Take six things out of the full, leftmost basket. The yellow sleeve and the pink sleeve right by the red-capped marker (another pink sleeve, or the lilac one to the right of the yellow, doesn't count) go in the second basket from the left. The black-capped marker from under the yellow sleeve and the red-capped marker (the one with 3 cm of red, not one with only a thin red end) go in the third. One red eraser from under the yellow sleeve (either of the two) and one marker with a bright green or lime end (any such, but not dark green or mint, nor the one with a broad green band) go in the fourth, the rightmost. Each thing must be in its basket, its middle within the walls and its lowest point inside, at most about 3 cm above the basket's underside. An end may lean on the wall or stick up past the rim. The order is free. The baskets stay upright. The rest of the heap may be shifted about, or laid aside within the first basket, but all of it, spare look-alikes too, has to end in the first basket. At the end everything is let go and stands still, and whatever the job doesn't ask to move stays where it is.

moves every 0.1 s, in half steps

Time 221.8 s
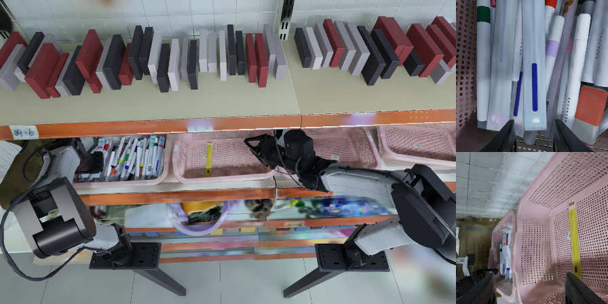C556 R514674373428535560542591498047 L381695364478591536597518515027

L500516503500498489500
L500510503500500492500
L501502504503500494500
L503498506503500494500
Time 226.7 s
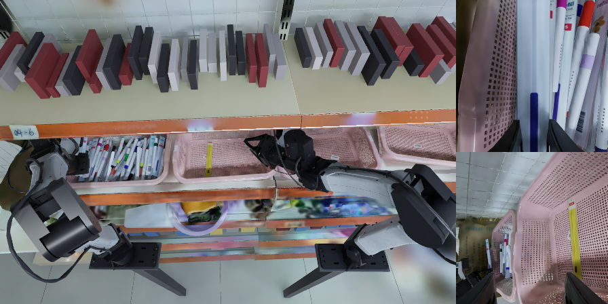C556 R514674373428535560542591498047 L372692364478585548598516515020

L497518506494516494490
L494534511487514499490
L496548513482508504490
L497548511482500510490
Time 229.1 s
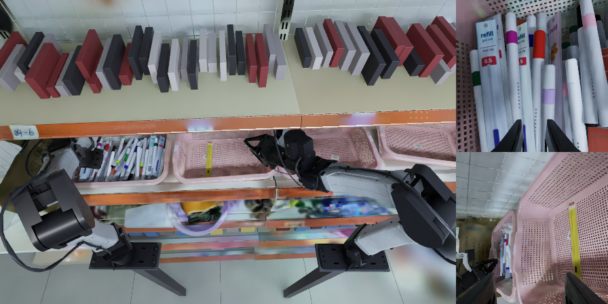C556 R514674373428535560542591498047 L380696375485583553597522494017

L502508527506506506500
L500512523504504504500
L500510520503504503500
L502508518504504504500
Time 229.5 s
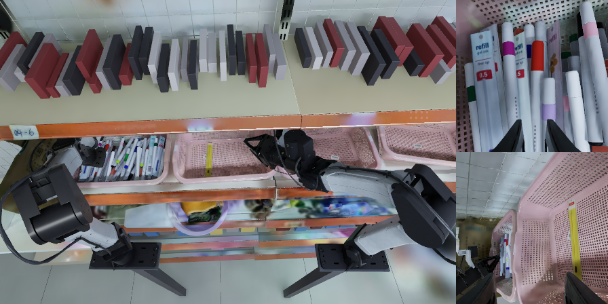C556 R514674373428535560542591498047 L380698378484582555597523493017

L502508518503504503500
L502510516
L500510514
L500502511
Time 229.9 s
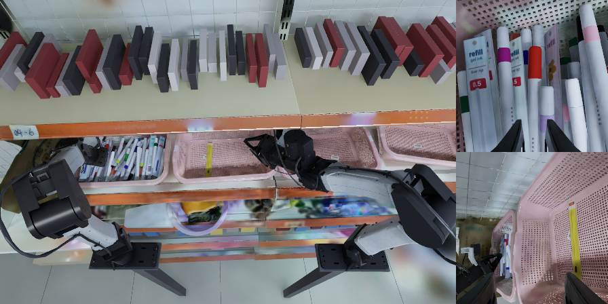C556 R514674373428535560542591498047 L381700380484582555597524492017

L500498508
L500496506
L501496504
L501496504
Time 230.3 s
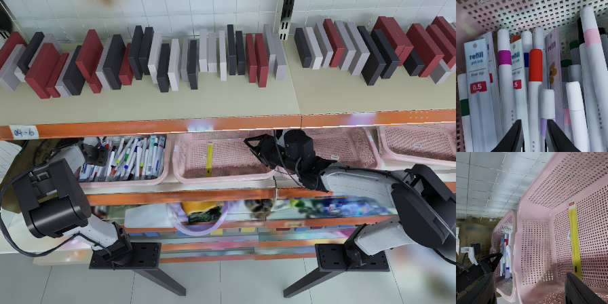C556 R514674373428535560542591498047 L381700381484582555597524492017

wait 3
L514498514507502504492
L526500525511502506492
L531502528513500507500
L520500522511496506500
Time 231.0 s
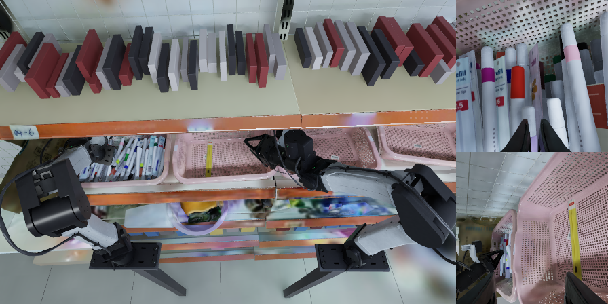C556 R514674373428535560542591498047 L386701384484579559596527490009

L505500521510494504500
L496504521507494504500
L496510518506496503500
L499512516504496504500
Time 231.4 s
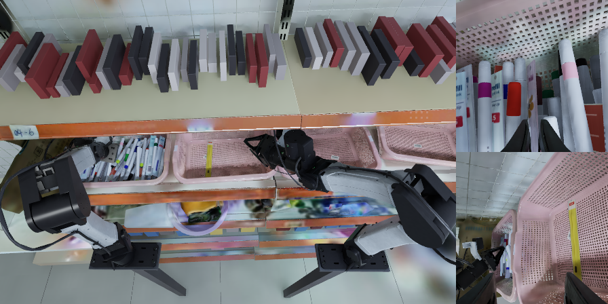C556 R514674373428535560542591498047 L387702387482577561596528492009

L499508516506496503500
L499508516506498503500
L499508513
L497508506
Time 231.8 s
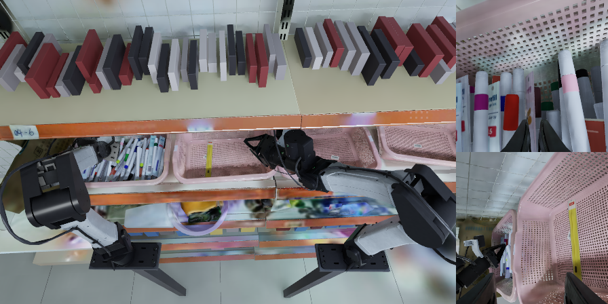C556 R514674373428535560542591498047 L387703390482575563595529492009

L499506501
L497504500
L497504497
L497506497
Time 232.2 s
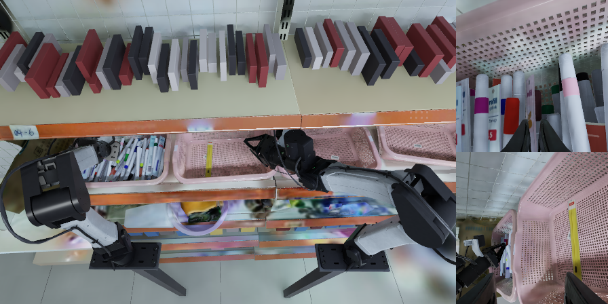C556 R514674373428535560542591498047 L387703390482575564595529493009

L499506496
L499504496
L500504497
hold
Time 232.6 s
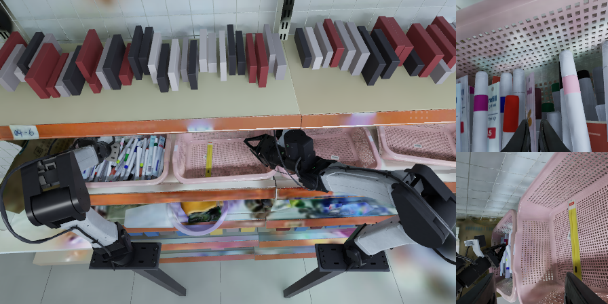C556 R514674373428535560542591498047 L387703390481575564595530493009

hold
L494514511500498503500
L490528524499496504500
L489532528
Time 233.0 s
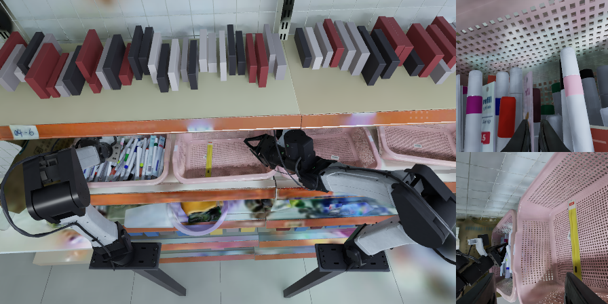C556 R514674373428535560542591498047 L387706391481576562595530493009

L489520528
L489502520
L490498510
L492496506
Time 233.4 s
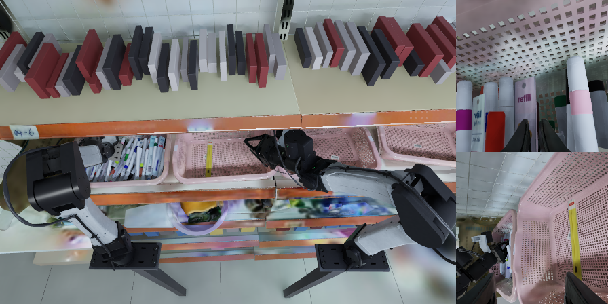C556 R514674373428535560542591498047 L386709394480575563595531494009

L493496504
L493496504
L493496504
L494496503
L496496501
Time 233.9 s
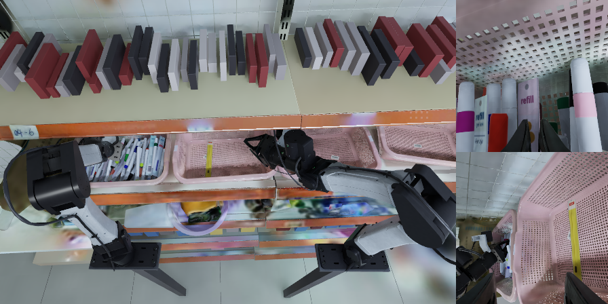C556 R514674373428535560542591498047 L385709394479575563595531495009

L499498501500500500495
L500498503501500499495
L501498501501500499495
hold
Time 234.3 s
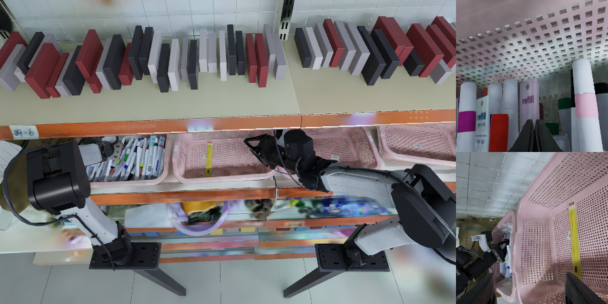C556 R514674373428535560542591498047 L385709394479575563595531495003

hold
hold
L501498501501500501506
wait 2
L501482493
L504464487
L520444483506502500500
L534426483511504500500
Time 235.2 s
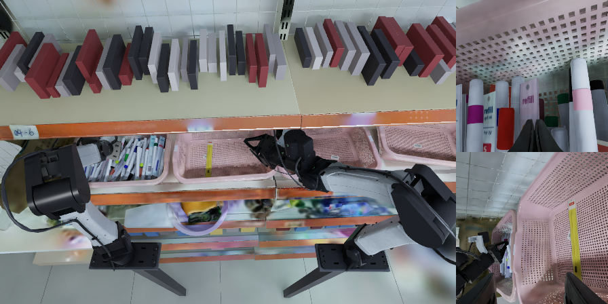C556 R514674373428535560542591498047 L386704393479574564595531495003

L558414484514504494500
L576416479513504487500
L576430474505504483500
L568442474501502482500
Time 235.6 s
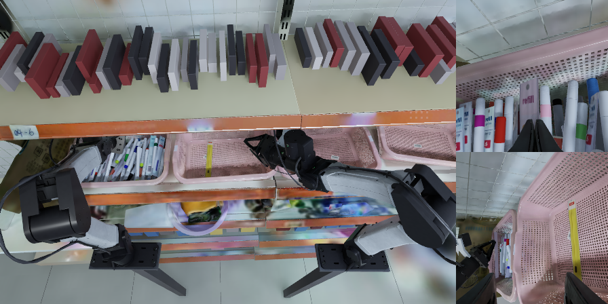C556 R514674373428535560542591498047 L397690392484569571596528495003

L541466481500498486500
L522482488500498492500
L508494491
L506494494
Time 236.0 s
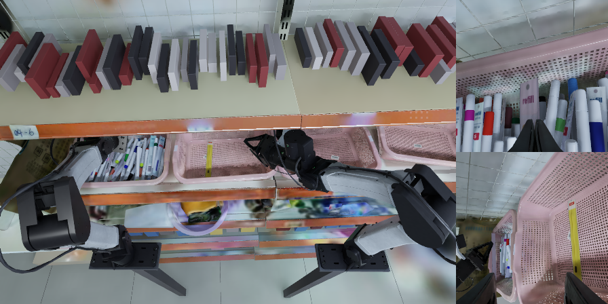C556 R514674373428535560542591498047 L400688390486570570597524495003

L504490496
L504490499
L504490499
L503492500
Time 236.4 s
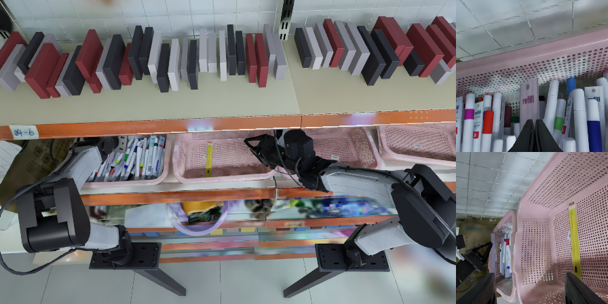C556 R514674373428535560542591498047 L400687390486570570597524495003

L501496501
L500498500
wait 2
R513502501501500490500 L530496501501506504500
R527506501504502482500 L559494499502510510500
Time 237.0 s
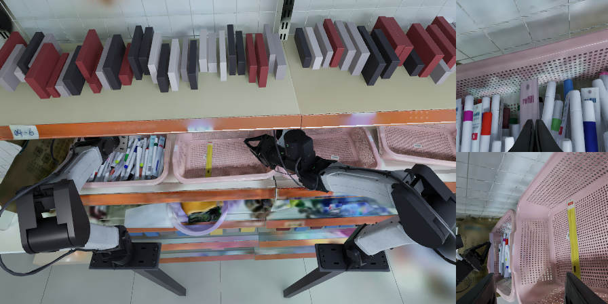C556 R514675372428536559543590497047 L403686390488569571597524493003

R527504501503500483500 L554494499502508507500
R533500501504500479500 L552498495502506510500
R540502505505502474500 L552506492500504511500
R545504505505502469500 L568506491499508516500
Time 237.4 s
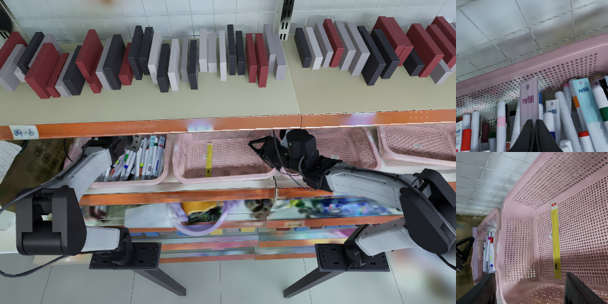C556 R518677371432543559552585498047 L416683391491567574595529486003

R535498507505502474500 L551508491497506511500
R538498507507502473500 L545508491499502513500
R542502505507502470500 L549504492500502514500
R550504506507502467500 L568502494502506516500
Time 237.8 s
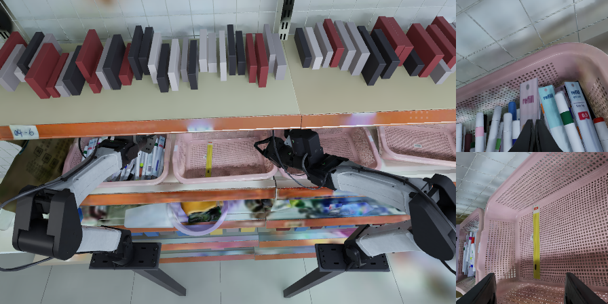C556 R524678371437550560562578500047 L428683390493566575591535479003

R540500508507502473500 L547504495500504511500
R540498508505502472500 L541502501502502513500
R541502507505502469500 L551500505502502516500
R550500506507502467500 L569498506502506518500
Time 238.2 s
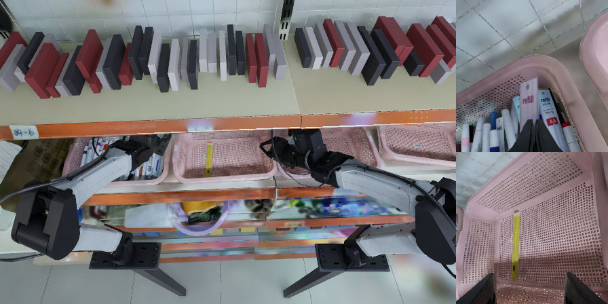C556 R529679372444557560572570501047 L439682389494564576588540473003

R541498507505502474500 L552500506503504514500
R538498507507502473500 L544500507503500514500
R537498508507500470500 L550502506503502517500
R541498509507500467500 L569500509505504521500
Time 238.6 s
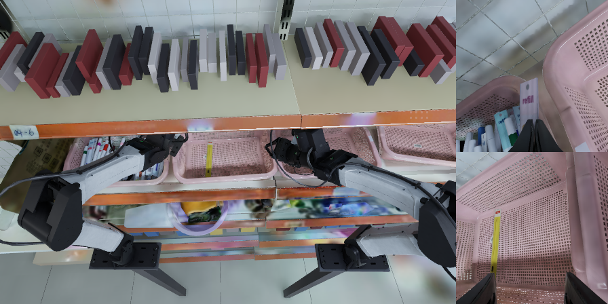C556 R533680372450562561579561503047 L448681389494563578584545469003

R535494509507502473500 L551502508503504517500
R534496511507502473500 L547504509504502518500
R533496509507502470500 L551504508504502518500
R536496512507502467500 L568502510506506523500
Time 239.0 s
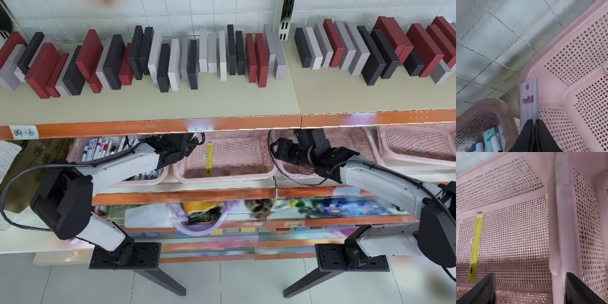C556 R537681373459566562587550505047 L462681390495560580577553465003

R528494511507502473500 L552504506504504518500
R527500512505502472500 L548506508505504521500
R527506512504500467500 L550506509505504524500
R530506515504500465500 L569508512506506528500
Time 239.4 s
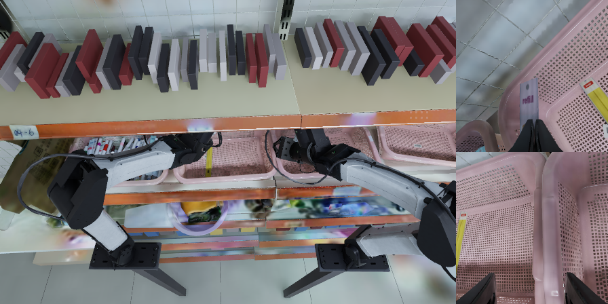C556 R540680374466569564592539507047 L473680390496558582572558462003

R526506514502502472500 L552510506505506524500
R523506511501502473500 L547518506502506524500
R521506510501502473500 L548524508502504524500
R519506510503500475500 L558526512502506524500
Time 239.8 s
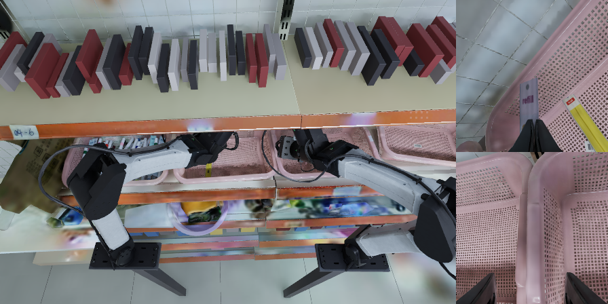C556 R543681376473571565595530507047 L482681391496556583566563460003

R514504508503500480500 L545556508495502520500
R510504504500500486500 L521580507487498513500
R506502503498502490500 L503596508486494503500
R504500504498502493500 L499602507484494493500
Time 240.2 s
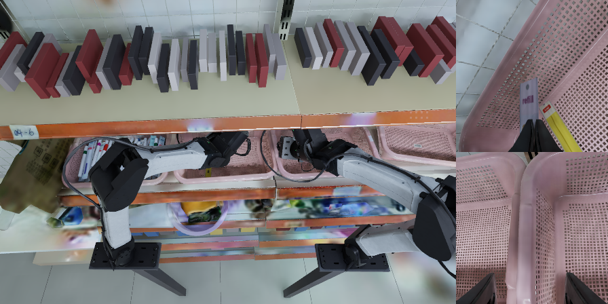C556 R544681376477572565597524508047 L490689391495559581561566456003

R503500503500502494500 L499600507484498482500
R503500503 L496604507484500476500
L496606507483500475500
L502600507486502475500
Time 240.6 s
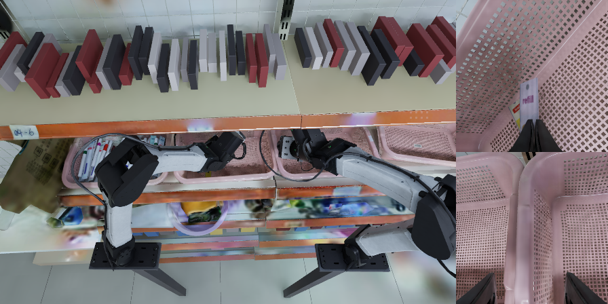C556 R544681376479573565597522507047 L490703391502565576568555451003

L504572504490502479500
L501548504494500486500
L500528503497500492500
L496526504
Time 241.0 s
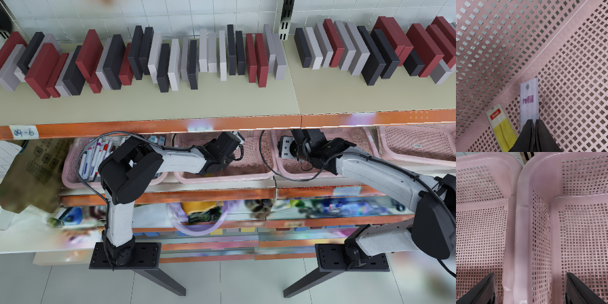C556 R545681377480573565598521507047 L491707392507567574571549449003

L490528502
L486530500
L487528499496498504520
L491520497496498504520
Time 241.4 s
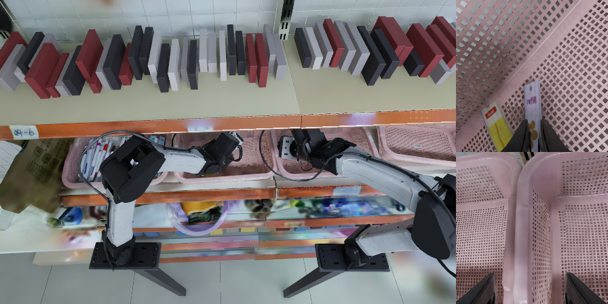C556 R545681377480573565598521507047 L490709392507567574571548449009

L497510500499498501513
hold
hold
hold
